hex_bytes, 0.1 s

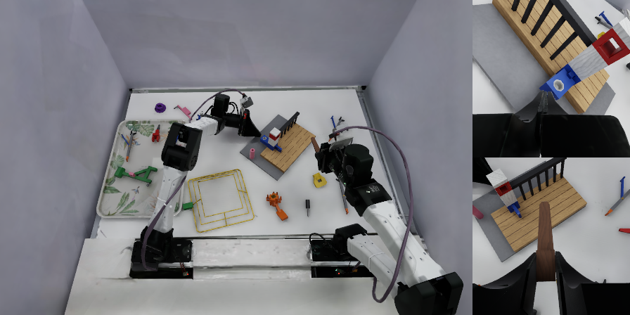R 284 760 455, -23 39 89, 97 0 26, 20. L 93 904 642, 98 18 -5, 5 -51 -86, 0. Camera 959, 0 87 50, 100 0 0

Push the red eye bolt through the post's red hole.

7FE7ED78C7EC7C9846FFF8348177727F47F9802FFF
